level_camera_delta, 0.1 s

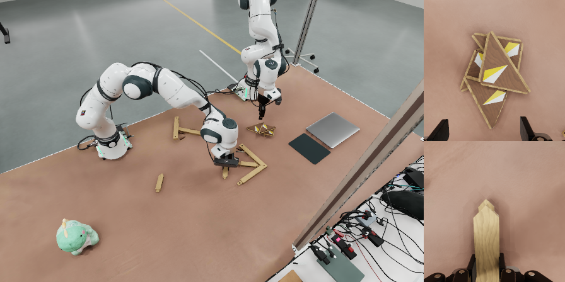R 87 1088 769, 1 100 0, -99 1 13, 27. L 309 970 1089, 0 100 0, -14 0 -99, 80. Camera 1104, 0 75 67, 100 -1 0

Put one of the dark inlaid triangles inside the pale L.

R498500501501500501473 L500500500500500500501
